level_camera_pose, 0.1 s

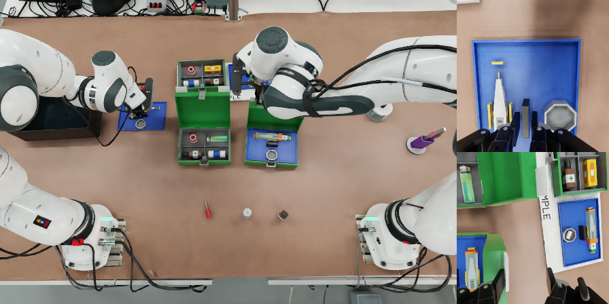R 98 826 528, 1 97 23, 5 -23 97, 55. L -377 1007 544, 0 100 0, 1 0 -100, 19. Camera 1034, -1 94 35, 100 1 0
R525707382501597523505477597055 L406752386500600500501500400019

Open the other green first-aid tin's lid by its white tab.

R522711390501599511504489599056 L406752386500600501501501400019
